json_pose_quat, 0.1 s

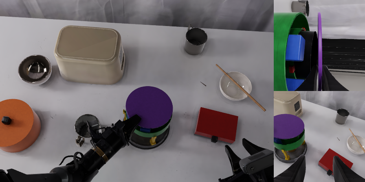R 187 -212 335, 79 33 -52, 42 -91 7, 36. L 293 30 185, 77 -63 -12, 10 -7 99, 4. Camera 5 6 981, 43 3 -90, 7 -100 0
{"right": {"position": [0.187, -0.212, 0.335], "rotation": [0.077, -0.847, -0.202, -0.485], "gripper": 0.036}, "left": {"position": [0.293, 0.030, 0.185], "rotation": [0.599, 0.675, 0.323, 0.284], "gripper": 0.004}}

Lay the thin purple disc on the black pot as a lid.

{"right": {"gripper": 0.037}, "left": {"rotation": [0.599, 0.676, 0.323, 0.283], "gripper": 0.000}}
